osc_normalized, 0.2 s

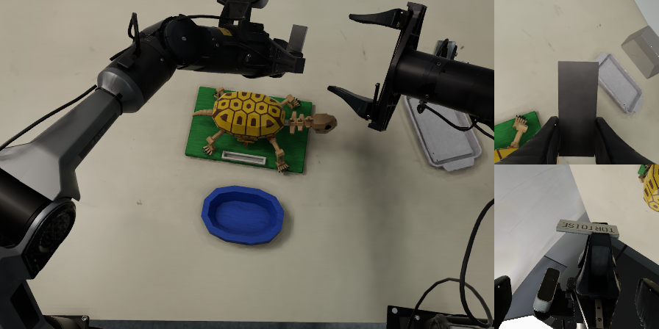R 369 -138 275, 51 78 -35, -78 25 -58, 93. L 403 -60 216, 31 -70 -64, -51 -69 51, 25. Camera 7 -7 865, 33 1 -94, 0 -100 -1

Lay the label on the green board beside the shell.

[-0.004, 0.002, -0.002, 0.000, 0.000, 0.000, -0.89, -0.039, -0.059, 0.051, -0.034, -0.019, -0.032, 0.70]
